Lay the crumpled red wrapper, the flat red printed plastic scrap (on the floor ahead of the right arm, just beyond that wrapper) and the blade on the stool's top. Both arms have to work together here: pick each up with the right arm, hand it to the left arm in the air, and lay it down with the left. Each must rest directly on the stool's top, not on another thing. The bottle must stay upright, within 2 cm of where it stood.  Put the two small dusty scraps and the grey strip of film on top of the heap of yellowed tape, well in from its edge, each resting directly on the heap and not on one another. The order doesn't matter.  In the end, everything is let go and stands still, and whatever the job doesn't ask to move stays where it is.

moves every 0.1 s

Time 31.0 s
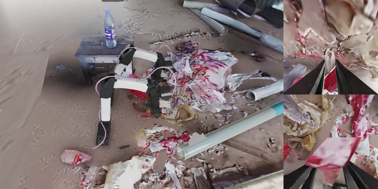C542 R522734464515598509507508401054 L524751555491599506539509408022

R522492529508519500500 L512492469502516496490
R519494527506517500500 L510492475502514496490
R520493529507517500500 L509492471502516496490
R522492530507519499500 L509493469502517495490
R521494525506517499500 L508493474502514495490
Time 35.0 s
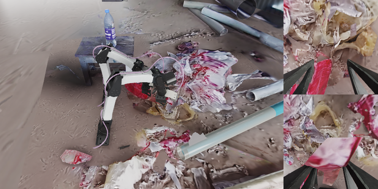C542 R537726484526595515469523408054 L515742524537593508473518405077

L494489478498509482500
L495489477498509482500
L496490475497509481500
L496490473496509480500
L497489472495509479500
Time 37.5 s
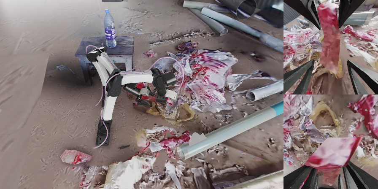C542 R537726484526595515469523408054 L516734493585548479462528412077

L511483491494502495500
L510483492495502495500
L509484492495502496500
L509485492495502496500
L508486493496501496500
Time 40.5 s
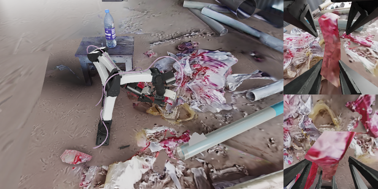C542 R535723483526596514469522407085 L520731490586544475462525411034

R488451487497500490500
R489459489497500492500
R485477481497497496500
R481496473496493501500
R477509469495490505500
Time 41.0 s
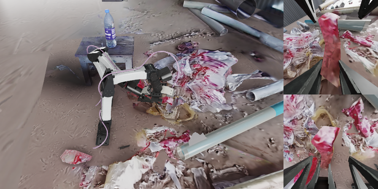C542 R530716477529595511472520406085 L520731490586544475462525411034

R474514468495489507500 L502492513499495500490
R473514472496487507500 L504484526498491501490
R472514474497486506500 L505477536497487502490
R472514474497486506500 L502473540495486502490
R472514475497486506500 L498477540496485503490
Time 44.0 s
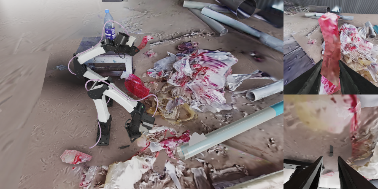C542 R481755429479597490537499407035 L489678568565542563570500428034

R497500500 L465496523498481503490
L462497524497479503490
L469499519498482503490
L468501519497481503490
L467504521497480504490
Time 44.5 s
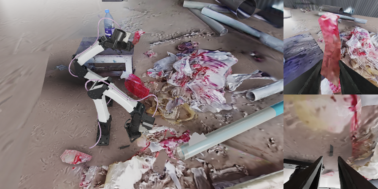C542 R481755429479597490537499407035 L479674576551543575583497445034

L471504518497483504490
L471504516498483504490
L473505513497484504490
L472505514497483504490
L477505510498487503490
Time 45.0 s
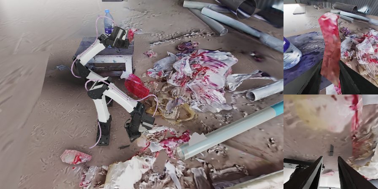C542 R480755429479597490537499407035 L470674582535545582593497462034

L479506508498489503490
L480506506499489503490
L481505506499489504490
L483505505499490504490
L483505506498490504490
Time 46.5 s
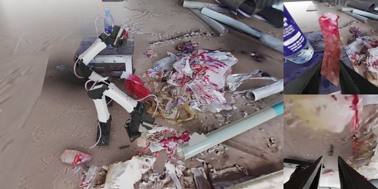C542 R480755429479597490537499407035 L462675587518548586598499480034

L497503500
L499502499
hold
hold
hold
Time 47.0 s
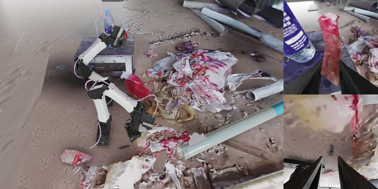C542 R480755429479597490537499407035 L461675587516549586598500482034

hold
hold
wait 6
R495507495500503500500
R490514490501506500500
R489527490500505499500
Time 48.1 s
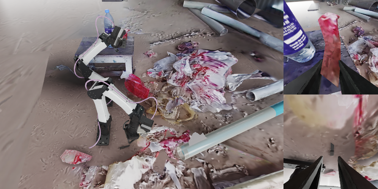C542 R477758427476597492532500405035 L461676587516549586598500482034

R494537492
R501531495499498497500
R507523495499498497500
R511515493498498496500
R508514494499499497500 L503514502493499500490
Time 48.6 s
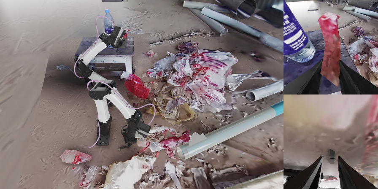C542 R474766427477597493531500405035 L461676587516549586598500482034

R503515496 L506529505487497502490
R503512497 L507529503487498502490
R504508498 L506527502489499502490
R504506497 L504519500494500500490
R504506497 L501512499497500499490
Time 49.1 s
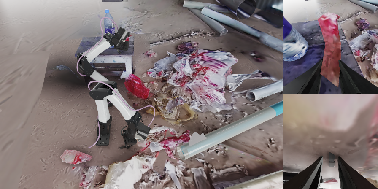C542 R474768426477597493531500405035 L464685588512559580599502484034

R504506497 L500506499
R504506497499498499473 L501501500500500498529
R504506497499498499473 L501499500500500498529
R503505499500499500487 L501499500500500498519
R502505501
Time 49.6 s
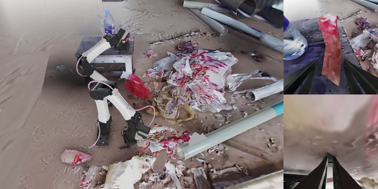C542 R475769425478597491532498405011 L463686588512560579599501484061

R502505501
R502505501
R502505501
R502505501
R502490501 L500489498503500499500
R502474501 L499478495507500498500
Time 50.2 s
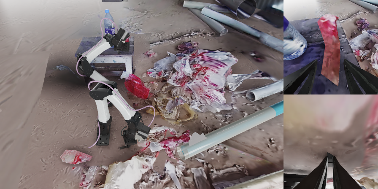C542 R474768425477597491532499405011 L464686588513559580599500484062

R502459501 L498468493510500498500
R503447500 L495460492513499498500
R501459501 L492469495510497499500
R495476504 L491482498506496501500
R492490505502499504500 L491493500503496503500
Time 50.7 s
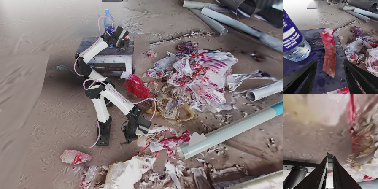C542 R476756425479597490532497405011 L464677586516550585598497483062

R495493504 L493496500502498503500
R498494502 L495495500501498503500
R499494502 L496496500501499503500
R501494501 L497496500
R503495500 L497497499
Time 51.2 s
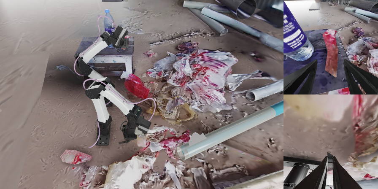C542 R474755425476597492532500405011 L463675586514549586599499484062

R503496499
R502498499
hold
hold
hold
R511493509502504498500 L512500495502507499500
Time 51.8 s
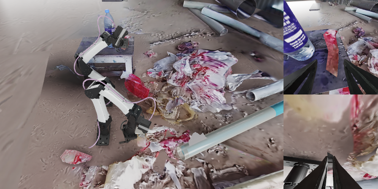C542 R475755425477597491532499405011 L462675586514549586599499485062

R521487518504508497500 L523501490503514498500
R522486520504509498500 L525502490504514498500
R522488525506512500500 L528504488504516497500
R518489529507514502500 L532505486504518496500
R516490527506514502500 L531505487503517497500
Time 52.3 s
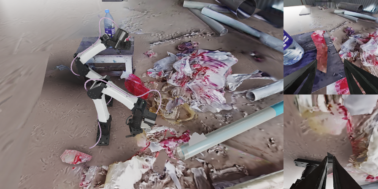C542 R485748432483598497526502404011 L470676581529545585595500468062

R518489529506515501500 L532507484503518497500
R519489531506516502500 L534507481504519496500
R518491529506514502500 L532509482503518496500
R520491530505515502500 L533510480503519497500
R520490531505516502500 L534510478504520497500
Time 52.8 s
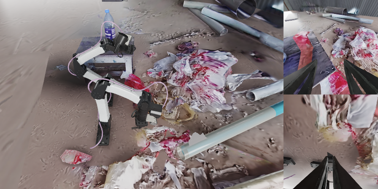C542 R495741444486599506513508401011 L481679574549540578584501446062

R520491529505514502500 L532510477503519497500
R521492531505515501500 L531512475503519497500
R521492532505515502500 L532513473503520497500
R520493531504514502500 L530515474503519497500
R522493532504514501500 L529517472503519497490
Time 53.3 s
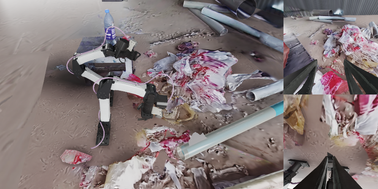C542 R504735456490599513501513401011 L491685565565537566570505428060

R522493533504515501500 L529518469504520497490
R521494531504514501500 L527516469503519497494
R522494532504514501500 L526518468503519497500
R522495533504514501500 L526518467503518497500
R522496533503514501500 L524520467503518498500
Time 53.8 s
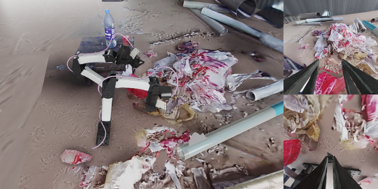C542 R513730468494598518489517402011 L499694554578535552552510415053

R522496534503514500500 L522521466503518498500
R522496534503514500500 L521522465502518497500
R522496533503514499500 L520524463502519497500
R523497533503514499500 L518524462502519497500
R523498533502514498500 L516523461502519497500
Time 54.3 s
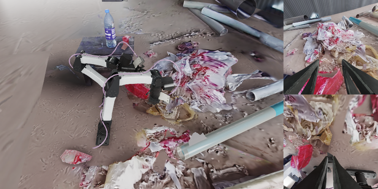C542 R520725481499598522478521405011 L506705541586535536532516407053

R525498534502514498500 L515523460502519497500
R520501525502511498500 L512514471500514497500
R515504514501508499500 L511515471500514497500
R511507505500506500500 L510518467500515497500
R510508503500504500500 L509526459501518498500
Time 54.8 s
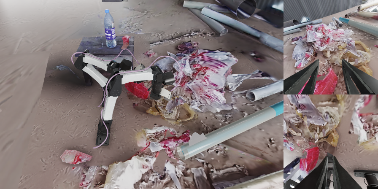C542 R523723488502597523471523407011 L509713530591535521515520403053

R510508503500503499500 L507520468501515498500
R509508503 L506516468500515497500
R508507503 L505515464499516496500
R506505502 L503519456499519496500
R504503501 L503514467499515497500
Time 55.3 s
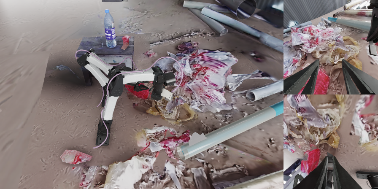C542 R525725489503597523468523408011 L511723517593537505496524403053

L502512467499515496500
L501510463498516494500
R499501500 L499513456498519494500
R498501500 L497512453498520495500
R498501500 L497505454496519493500
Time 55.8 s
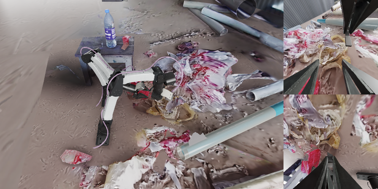C542 R525725489504597524469524408011 L511731505593537491480527406053

R498501499 L498500456495518492500
R498501499 L498498471495513494500
R499501499 L506494480495508495500
R498501499 L512492486495505496500
R498501499 L514494487496504497500
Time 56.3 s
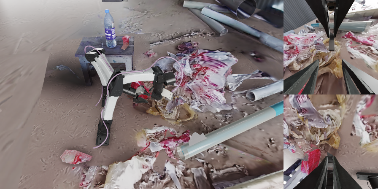C542 R525725489504597524469524408011 L512733495592534479468527409053

R499501499 L515489487496504496500
L515485489495503495500
L514486491495503496500
L512489491496503497500
L509491493496503497500
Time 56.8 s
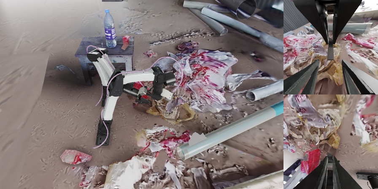C542 R525725489504597524468523408011 L516732492592533478468527409053

L508492493496503497500
L509492494496503497500
L510491493496503497500
L508491494496503497500
L505491494496503497500
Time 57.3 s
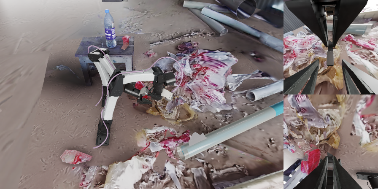C542 R525725489504597524468523408011 L518732492592532477468527409053

L504492496497502498500
L503493496497502498500
L503493496497502498500
L502496497497502498500
L502496497497502498500
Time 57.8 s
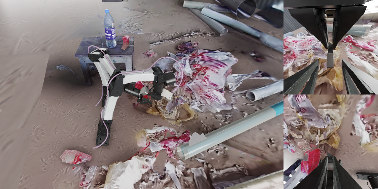C542 R525725489504597524468523408011 L519730491592531476467526409053

L502496498498502499500
L501498498
hold
hold
hold
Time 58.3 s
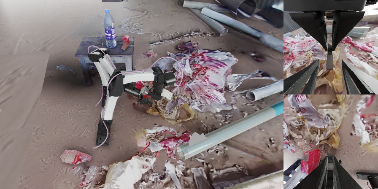C542 R525725489504597524468523408011 L519730490592530474466525409053

hold
hold
L500499500500499500460
L500500501500499500460
L500500501500499500475
L499501500500500500495
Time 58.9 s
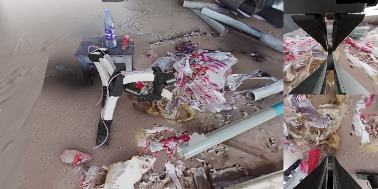C542 R525725489503597523468523408011 L520730490592530474466525409013

hold
hold
hold
R500500501500500500532 L499501500500500500504
R500500500500500500532
R500500500500500500519
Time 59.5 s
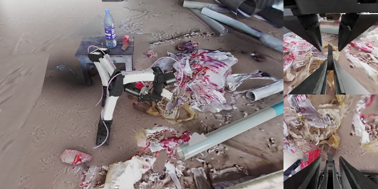C542 R525725489503597523468523408041 L520729490592530474466525409013

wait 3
R500486496499501496500
R499472492497502492500 L500502501
R501469478495499491500 L500502501
R502469464493496490500 L499502501
R500476465493494492500 L499502500
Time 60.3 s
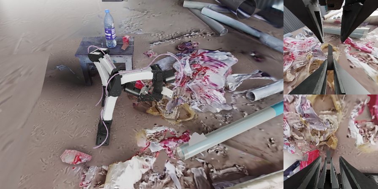C542 R527720484510598520471522407042 L520729490592529474466525409013

R501489459491491495500 L499502501
R500499459491487497500 L500502501
R500502460491486498500 L500502501
R500508458491485500500 L500497508
R498515459491484503500 L501493516
